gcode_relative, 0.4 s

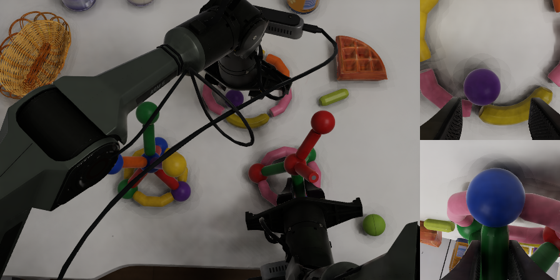R 209 -125 52, 77 -5 -63, -11 97 -20, 17. L 372 -33 70, 10 -7 -99, -34 -94 3, 46. Camera -2 4 805, 36 1 -93, 2 -100 -1

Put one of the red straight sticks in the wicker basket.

T1 G91 G1 X0.0 Y0.0 Z0.0 A0.0 B0.0 C0.0 S5.2
T2 G91 G1 X-37.5 Y-13.7 Z33.2 A-1.8 B2.6 C16.2 S46.5
